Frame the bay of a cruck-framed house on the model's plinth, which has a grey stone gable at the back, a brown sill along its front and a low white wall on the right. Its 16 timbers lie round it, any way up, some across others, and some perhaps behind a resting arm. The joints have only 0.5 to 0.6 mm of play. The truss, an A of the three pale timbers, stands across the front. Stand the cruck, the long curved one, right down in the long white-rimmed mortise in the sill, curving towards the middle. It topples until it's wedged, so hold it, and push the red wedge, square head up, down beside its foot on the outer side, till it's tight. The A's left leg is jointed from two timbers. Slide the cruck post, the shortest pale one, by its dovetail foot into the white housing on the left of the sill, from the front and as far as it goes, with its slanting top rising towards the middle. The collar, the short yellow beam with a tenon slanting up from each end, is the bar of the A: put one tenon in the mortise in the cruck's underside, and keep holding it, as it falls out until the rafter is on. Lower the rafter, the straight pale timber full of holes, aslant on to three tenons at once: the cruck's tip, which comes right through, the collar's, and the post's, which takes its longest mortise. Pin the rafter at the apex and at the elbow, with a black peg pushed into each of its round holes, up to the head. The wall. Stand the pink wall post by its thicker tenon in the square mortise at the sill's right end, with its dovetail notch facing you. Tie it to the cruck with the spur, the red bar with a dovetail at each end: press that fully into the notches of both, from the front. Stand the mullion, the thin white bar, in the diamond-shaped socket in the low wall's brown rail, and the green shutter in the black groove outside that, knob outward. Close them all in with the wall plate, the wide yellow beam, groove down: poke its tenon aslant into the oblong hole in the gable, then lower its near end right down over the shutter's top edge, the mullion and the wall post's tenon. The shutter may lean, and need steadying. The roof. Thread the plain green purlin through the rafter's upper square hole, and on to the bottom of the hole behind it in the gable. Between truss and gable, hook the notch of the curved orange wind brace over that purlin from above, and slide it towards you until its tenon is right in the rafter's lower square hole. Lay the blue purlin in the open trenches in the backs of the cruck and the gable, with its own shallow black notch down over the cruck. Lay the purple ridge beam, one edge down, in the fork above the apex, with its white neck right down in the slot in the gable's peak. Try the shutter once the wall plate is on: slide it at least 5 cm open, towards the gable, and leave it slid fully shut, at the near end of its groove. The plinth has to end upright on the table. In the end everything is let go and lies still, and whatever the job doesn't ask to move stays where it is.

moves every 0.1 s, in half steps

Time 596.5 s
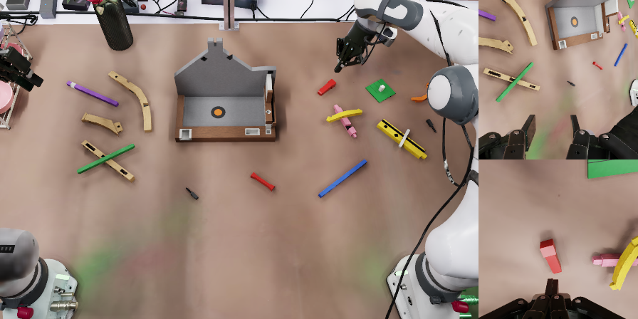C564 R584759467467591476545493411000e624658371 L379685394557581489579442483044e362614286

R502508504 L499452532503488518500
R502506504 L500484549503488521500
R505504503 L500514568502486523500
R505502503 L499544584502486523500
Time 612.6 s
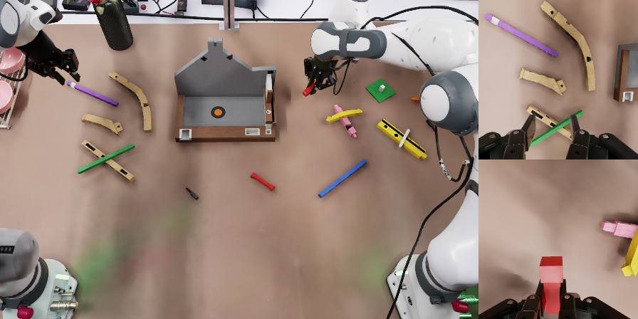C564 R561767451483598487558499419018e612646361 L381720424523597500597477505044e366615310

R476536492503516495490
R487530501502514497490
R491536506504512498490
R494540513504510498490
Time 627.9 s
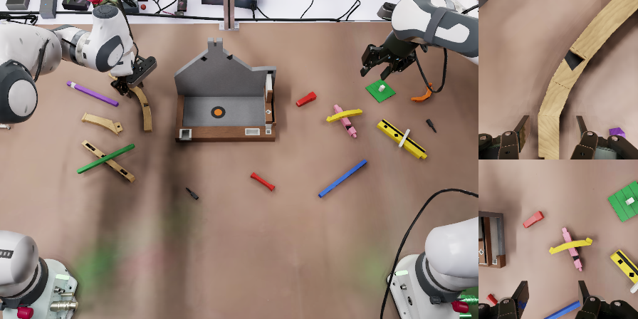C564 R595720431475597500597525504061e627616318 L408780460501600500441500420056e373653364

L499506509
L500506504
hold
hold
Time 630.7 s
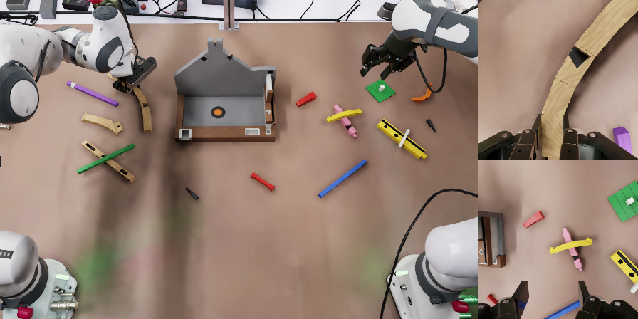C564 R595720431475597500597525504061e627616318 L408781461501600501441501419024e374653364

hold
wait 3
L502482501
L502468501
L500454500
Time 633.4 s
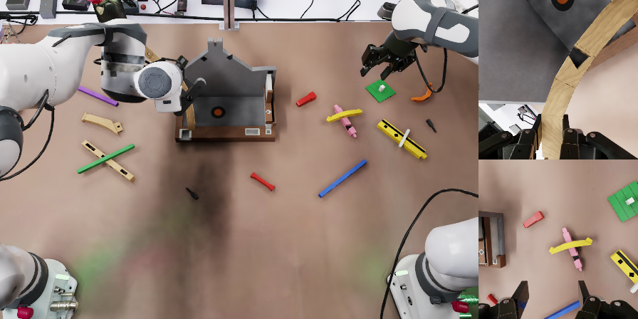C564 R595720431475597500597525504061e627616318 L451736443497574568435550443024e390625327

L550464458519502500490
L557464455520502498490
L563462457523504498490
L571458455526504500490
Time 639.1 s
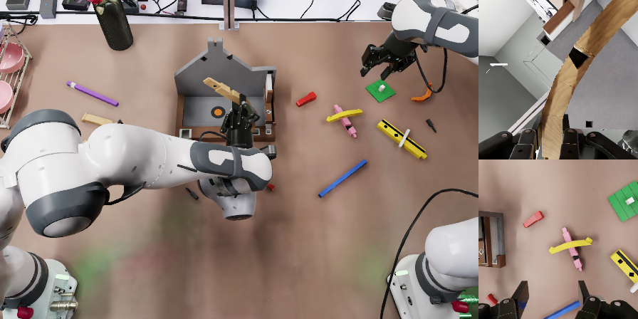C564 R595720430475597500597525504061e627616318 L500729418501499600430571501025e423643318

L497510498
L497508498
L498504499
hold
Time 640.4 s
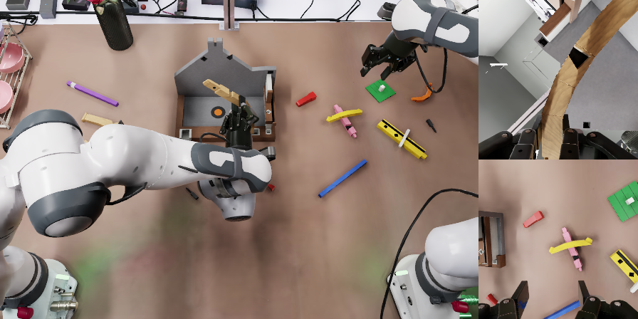C564 R595720430475597500597525504061e627616318 L499730418500499600430571501025e424644318

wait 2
L500500500499500502490
L502502501
L502506501
L502508501
L502512501
L502516501
L502516501
L502516501
L502514501
L502512501
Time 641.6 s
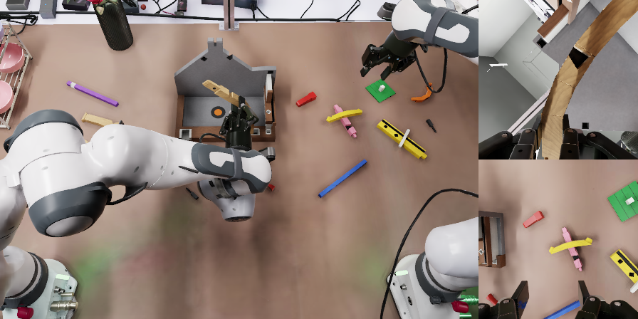C564 R595720430475597500597525504061e627616318 L499731417501499600430571501025e424644318

L502510501
L501508503
L501508503
L501506503
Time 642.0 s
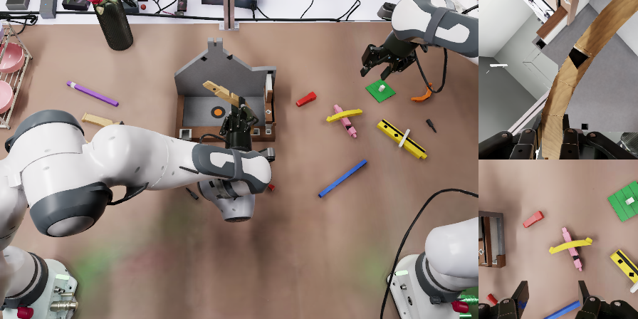C564 R595720430475597500597525504061e627616318 L499732417501499600430571501025e424644318

L502504501
hold
hold
L502496501
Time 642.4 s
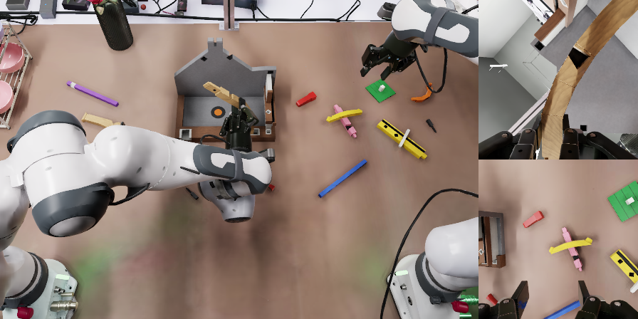C564 R595720430475597500597525504061e627616318 L500733418501499600430571501025e425645319

L502494501
L502494501
L500496500
L500496500
L500496500
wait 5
L497502501
L497506501
L496508500
L496512500
L496518500
L496524500
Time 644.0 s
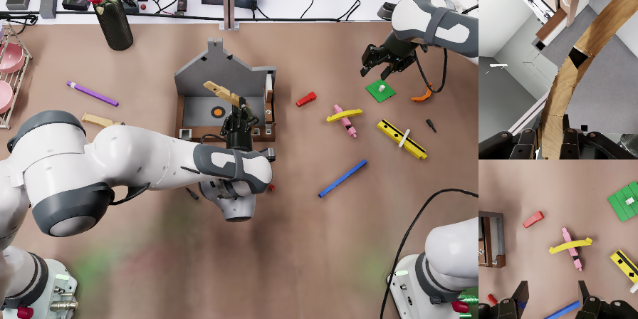C564 R595720430475597500597525504061e627616318 L500733418501499600430571501025e425645319

L496528500
L497528501
L498522499
L498518499
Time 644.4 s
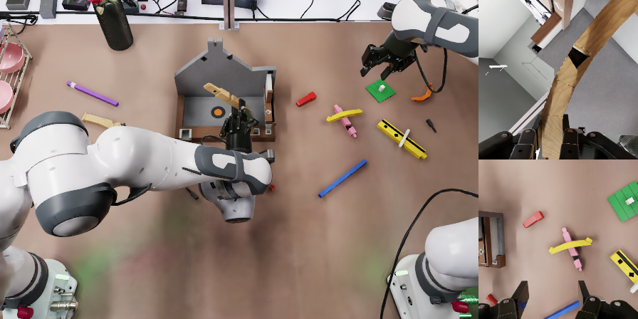C564 R595720430475597500597525504061e627616318 L500735418501500600429570501024e426646319

L498516499
L498514499
L498512499
L498512499
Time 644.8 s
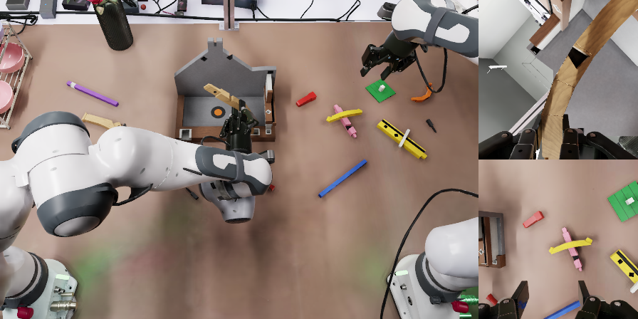C564 R595720430475597500597525504061e627616318 L500736418501500600429570501024e426647319

L498508499
L498506499
L500506500
L500506500
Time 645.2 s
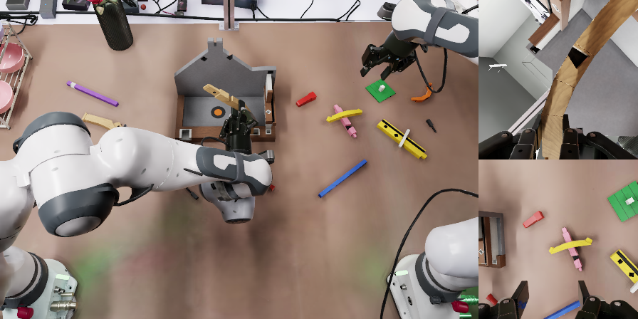C564 R595720430475597500597525504061e627616318 L499736418500499600429571501024e426647319

L501506498
L501506498
L501504498
L501504498
L501504498
L501504498
L501504498
R500484500504490505500 L501504498
R499470497510480511500
R497456493515468517500 L501502498499500502490
R492448486518460523500
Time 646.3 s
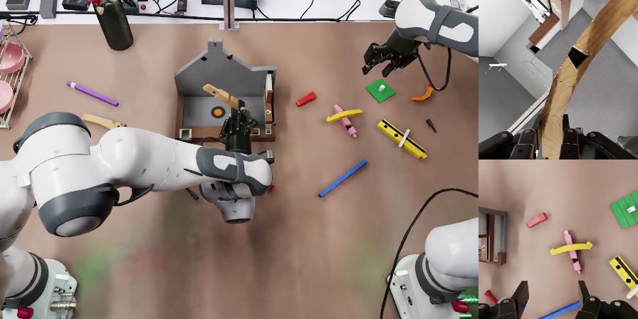C564 R596717431473596502595526514061e627615316 L499736418500499600430571501024e426647319

R488454478520454529500
R484460473519452531500
R481474474518452532483
R477482476518452532483
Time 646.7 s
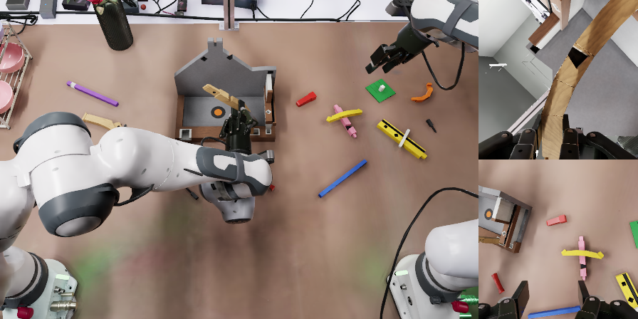C564 R595712429462592504586534538053e628615311 L499736418500499600430571501024e426647319

R474494486519452533483
R472500492520452532500
R468510501520452532500
R468516510519452533500
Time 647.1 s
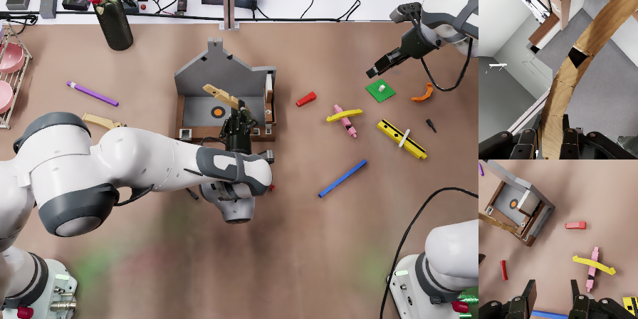C564 R593712426450587503570538560043e629615311 L499736418500499600430571501024e426647319

R463528524519450533500
R462540538519450533500
R461550554519450533500
R459552569518452535500
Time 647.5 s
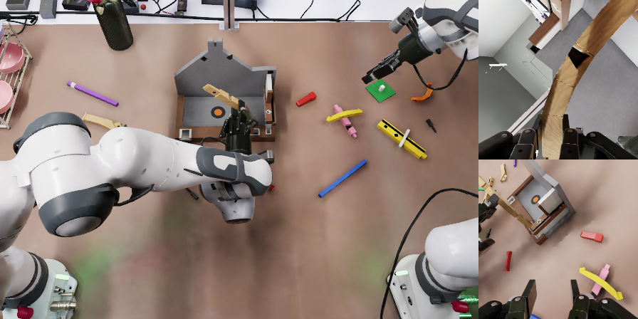C564 R589718427440580498549538578043e629616318 L499736418500499600430571501024e426647319

R459558580518452535500
R458562589518452535500
R459568595520452536500
R460570598519454538500
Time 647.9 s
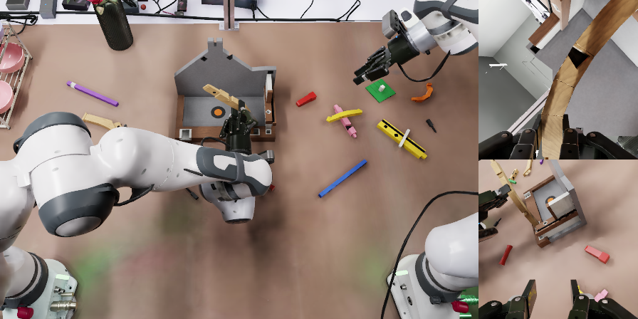C564 R585727435434574490525535590043e629622334 L499736418500499600430571501024e426647319

R468552581513464532500
R466552580513466532500
R463552581515464533500
R466542573514470530500
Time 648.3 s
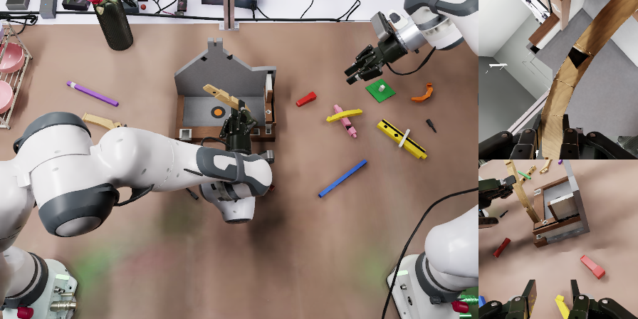C564 R582736442430569482505530595043e630631349 L499736418500499600430571501024e426647319

R467552576515468533500
R467562576516466534500
R472554567514470530500
R472564567515466533500
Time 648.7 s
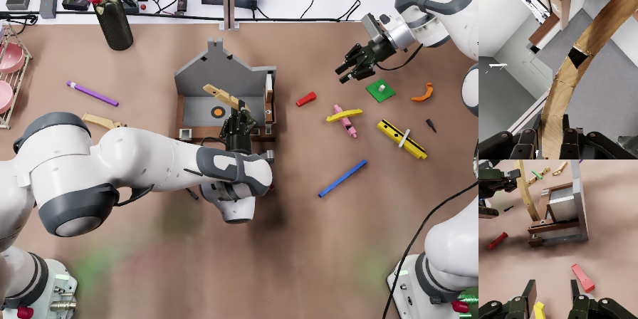C564 R578744449427564476489524596043e631642360 L499736418500499600430571501024e426647319

R471570565515462533500
R478558554514468527500
R480568551515464528500
R481570545517464530500
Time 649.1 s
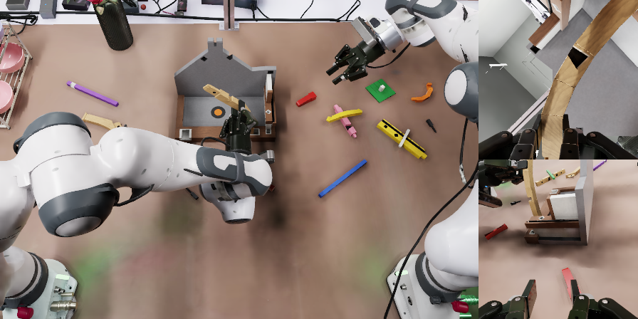C564 R574752454426558468472516595043e631656370 L499736418500499600430571501024e426647319

R485558538515468526500
R486556534515470526500
R487550525513470525500
R488544519513472525500
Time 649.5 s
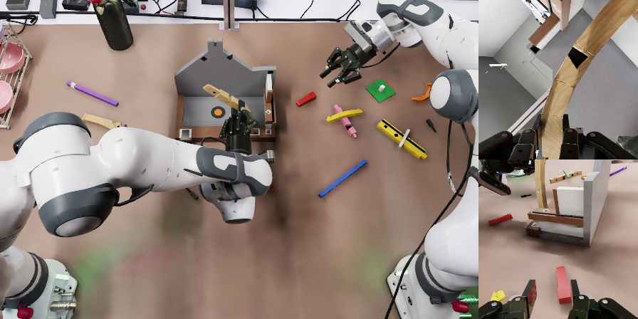C564 R571760457426555460457508590043e631670376 L499736418500499600430571501024e426647319

R494536517511478521500
R496532514507486519500
R496528510505490515500
R495526504505492515500
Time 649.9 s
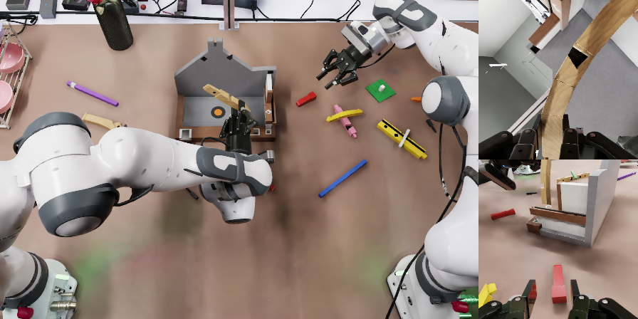C564 R570764458427553458452504588043e631678378 L499736418500499600430571501024e426647319

R494526501504492512500
R494526499504492512500
R493526500504492512500
R494524501504492512500
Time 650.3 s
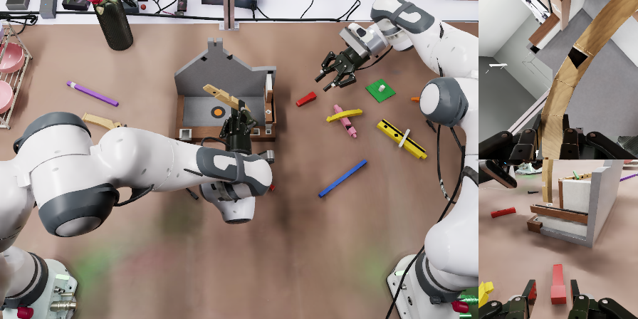C564 R569766457427552457451503587043e631679379 L499736418500499600430571501024e426647319

R496520502504494509500
R498516503504494509500
R501514503504494509500
R502512504504494509500
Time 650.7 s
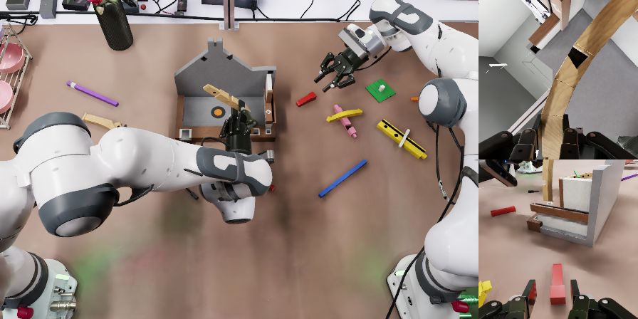C564 R568766457427552456450502586043e630681379 L499736418500499600430571501024e426647319

R502512504503494511500
R501512506502496508500
R502508508502498508500
R504500509
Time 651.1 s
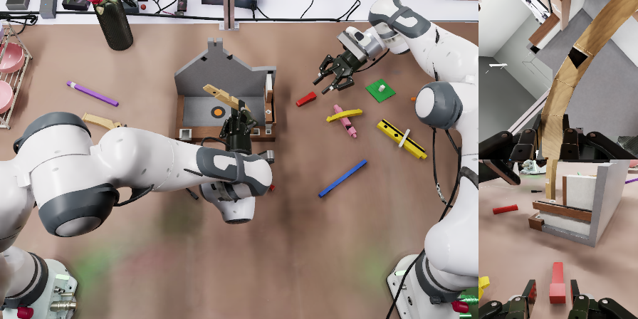C564 R568769457426550455448500585043e630685380 L499736418500499600430571501024e426647319

R505492508
R504490505
R502490501
R498494496
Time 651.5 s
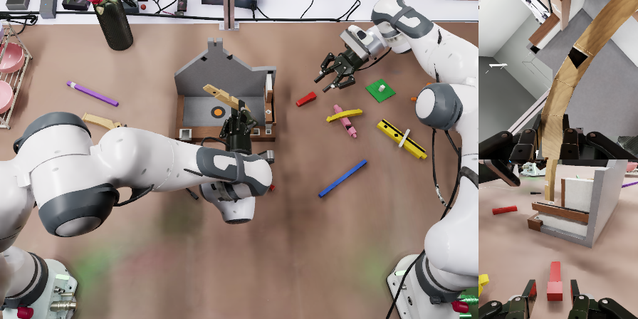C564 R569768458425549455448498585043e631687380 L499736418500499600430571501024e426647319

R497498493
R497500493
R499500494
R499500494
R499500494
R499500494
R499500494
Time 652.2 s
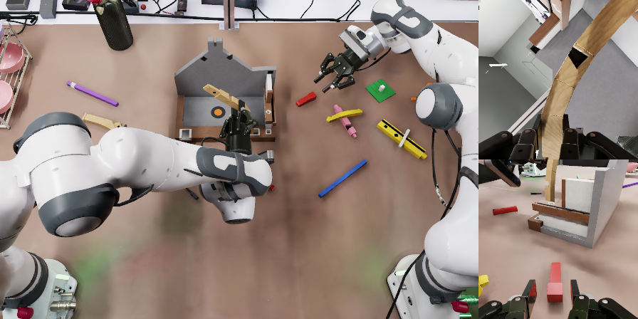C564 R568768458425549455448499585043e631687380 L499736418500499600430571501024e426647319

hold
hold
hold
hold
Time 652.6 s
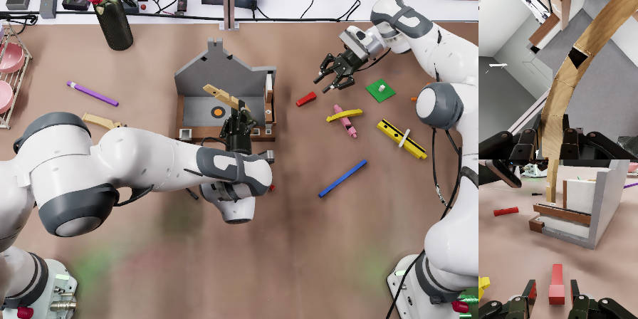C564 R568768457425549455447499585043e631686380 L499736418500499600430571501024e426647319

hold
R502504504
R502506504
R501504503
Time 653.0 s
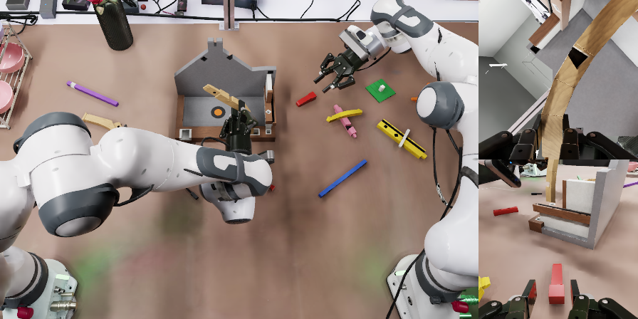C564 R568768457426549455448499585043e631685380 L499736418500499600430571501024e426647319

hold
hold
R492512497500502500513
R487522494500502500513
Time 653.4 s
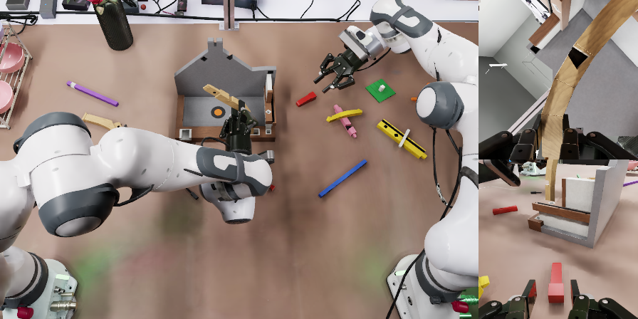C564 R568769457426550455448499586049e631685380 L499736418500499600430571501024e426647319

R482532491500500500513
R479534489
R484524492
R487524494
